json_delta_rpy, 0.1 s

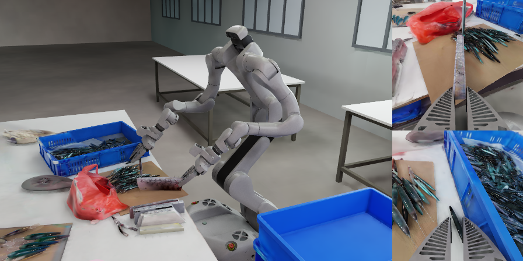R 543 -242 22, 63 -18 -75, -8 -98 17, 24. L 411 172 42, 65 -29 -70, -41 -91 0, 26. Base. Camera 1011 1639 895, -40 -85 -34, -91 42 0

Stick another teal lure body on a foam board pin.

{"right": {"position": {"x": -0.9, "y": -0.1, "z": -0.9}, "grip": 0.21}, "left": {"grip": 0.16}}
